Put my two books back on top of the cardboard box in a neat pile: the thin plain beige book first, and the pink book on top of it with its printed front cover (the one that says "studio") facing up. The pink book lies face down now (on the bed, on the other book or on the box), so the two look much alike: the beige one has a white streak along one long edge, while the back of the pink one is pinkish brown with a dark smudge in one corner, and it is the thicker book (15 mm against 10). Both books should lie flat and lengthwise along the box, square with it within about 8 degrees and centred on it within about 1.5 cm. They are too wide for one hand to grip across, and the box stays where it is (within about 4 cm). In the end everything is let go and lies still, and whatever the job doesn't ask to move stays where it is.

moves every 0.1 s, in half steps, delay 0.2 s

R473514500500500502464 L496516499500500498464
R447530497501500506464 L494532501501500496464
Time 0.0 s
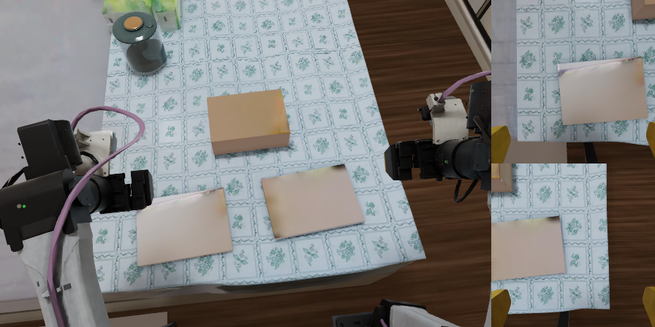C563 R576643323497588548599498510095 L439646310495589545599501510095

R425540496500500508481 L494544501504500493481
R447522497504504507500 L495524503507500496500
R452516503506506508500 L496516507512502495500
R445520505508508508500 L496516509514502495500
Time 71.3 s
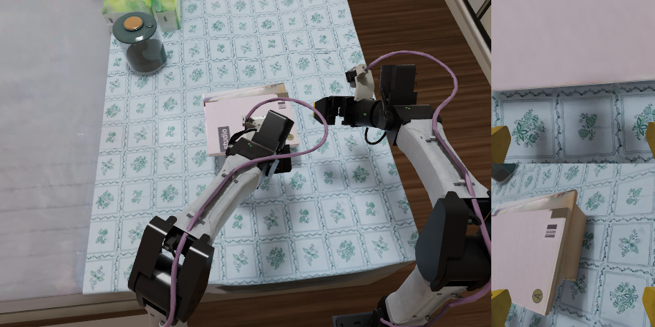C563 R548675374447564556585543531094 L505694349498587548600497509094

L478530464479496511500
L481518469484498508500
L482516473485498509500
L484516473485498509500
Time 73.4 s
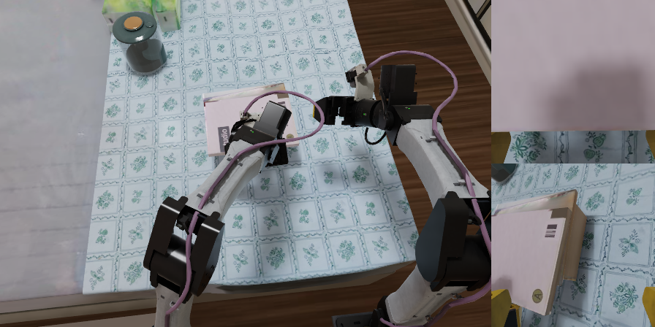C563 R548675374447564556585543531094 L503699355494590543599500513094

L485502529
L484498531503500505500
L485496535505500505500
L486498525505500505500
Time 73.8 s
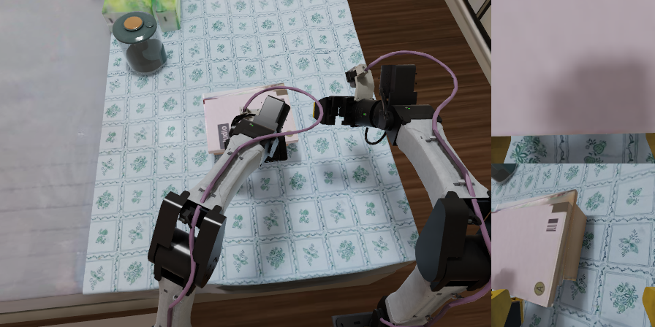C563 R548675374447564556585543531094 L503700358494591542599501513094

L488496524505498505500
L487496526505498503500
L487494530505498503500
L487494530505498503500
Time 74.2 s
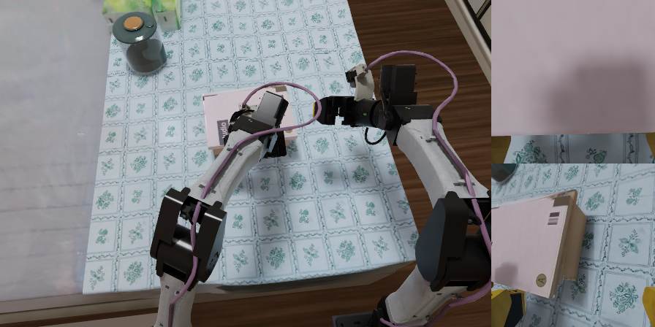C563 R548675374447564556585543531094 L502700361494590542599500513094

L487494528505498503500
L488494524505498505500
L487496518505500505500
L488498514503500505500
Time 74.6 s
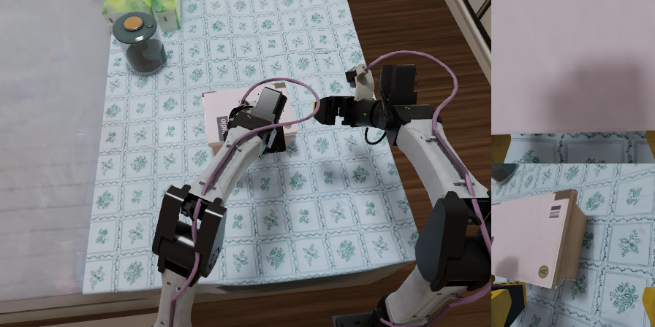C563 R548675374447564556585543531094 L502699364494590543599500514094

L487498511503500505500
L487498511503500505500
L487498511503500505500
L487498511503500505500
L489498512503500505500
L489498512503498505500
L489498512
L489498512503498505500
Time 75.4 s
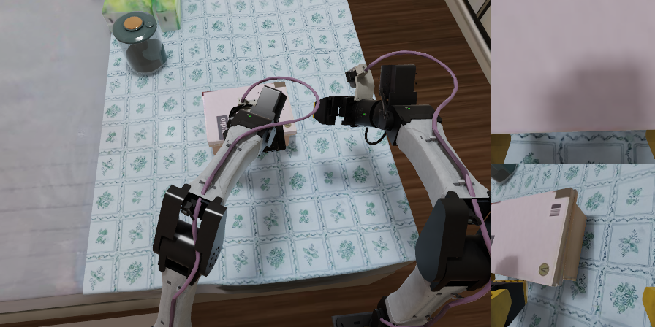C563 R548675374447564556585543531094 L502699364494590543599500514094

L489498512505500505500
L489498512505500505500
L489498512505500503500
L489498512505498505500
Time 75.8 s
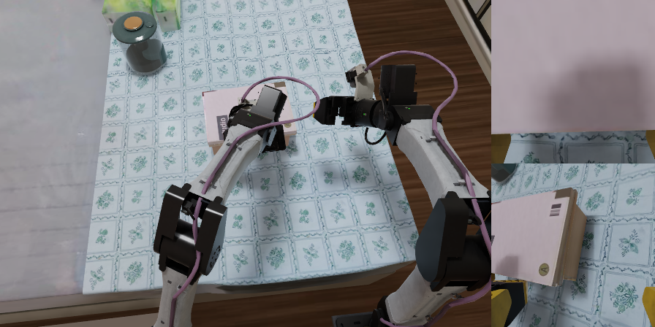C563 R548675374447564556585543531094 L502699364494590543599500514094

L489498512505498505500
L489498512505498505500
L489498512505498503500
L489498512505498505500
L489498512505500503500
L489498512505500503500
L489498512505500503500
L492480482505498503500
L495464453505498503500
L498440432
L507414415
L514400419
L513410415
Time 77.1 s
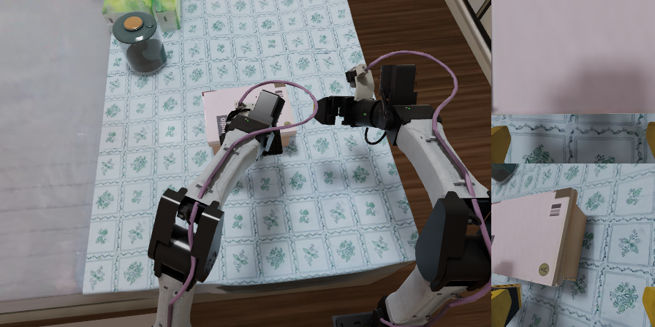C563 R548675374447564556585543531094 L500697361491589545599502515094

L504444425489500501500
L497466435486498505500
L498478450489498503500
L500482457491500502500
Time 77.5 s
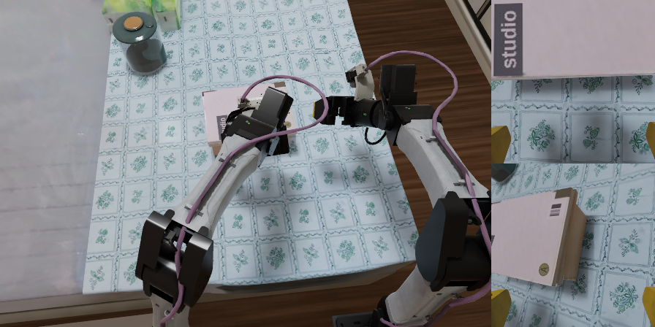C563 R548675374447564556585543531094 L502684355493587549599500515094

L502482459492500500500
L503482462494500501500
L503482464494500501500
L504480466
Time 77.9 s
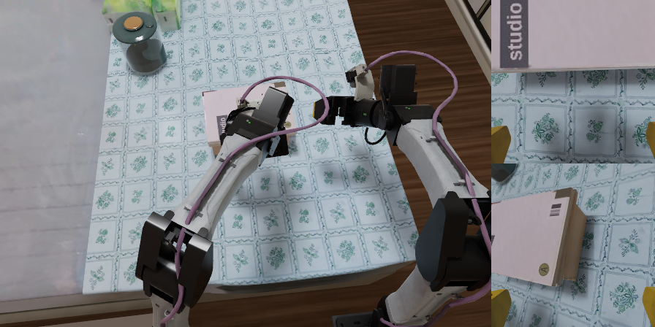C563 R548675374447564556585543531094 L501684353491588547599502515094

L504480466
L504480466
L504482466
L506482467
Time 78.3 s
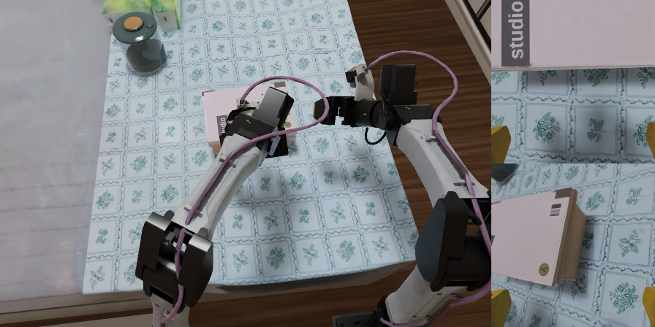C563 R548675374447564556585543531094 L501684353491588547599502516094

L504482466
L504482466
L506482467
L506482467
L504482468
L504482466
L504482466
L504482468
L504482466
L504482466
L504482468
L504482468
L504482468
L504482466
L504482466
L505482470
L502484476
L502484476
L501484478
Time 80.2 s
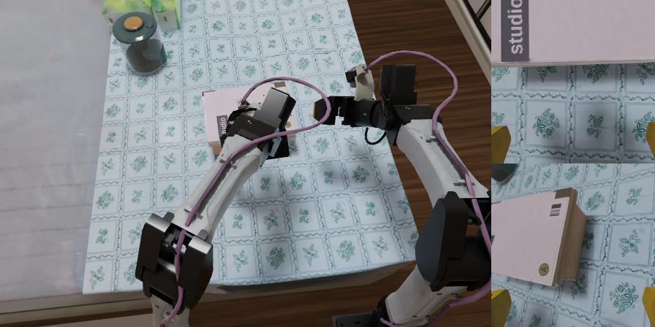C563 R548675374447564556585543531094 L502683352491588546599502515094

L501484478
L501484478
L501484478
L503484478
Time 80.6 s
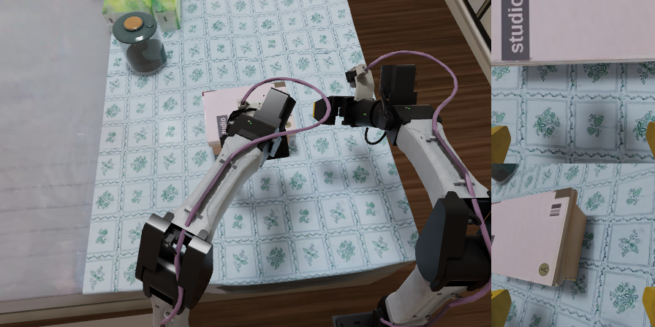C563 R548675374447564556585543531094 L502683352491588546599502515094

L501484478
L501484478
L503484478
L503484478
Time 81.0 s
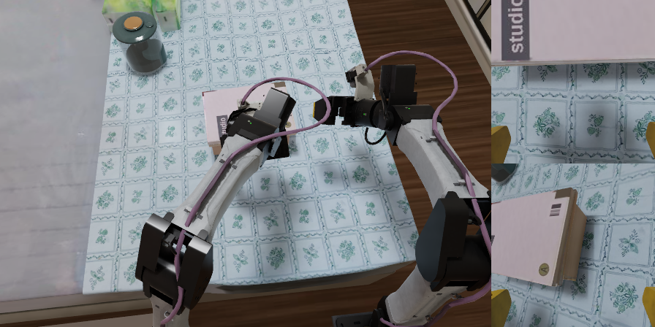C563 R548675374447564556585543531094 L502683352491588546599502515094

L501484478
L501484478
L503484478
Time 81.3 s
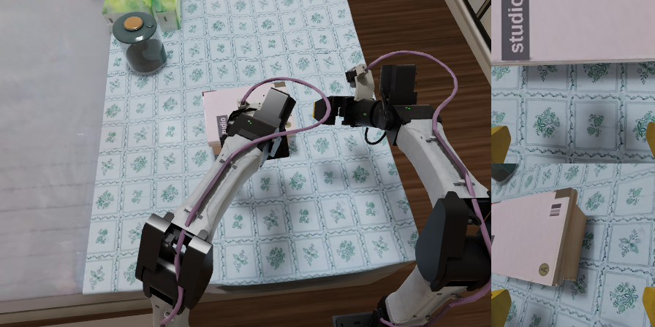C563 R548675374447564556585543531094 L502683352491588546599502515094

done
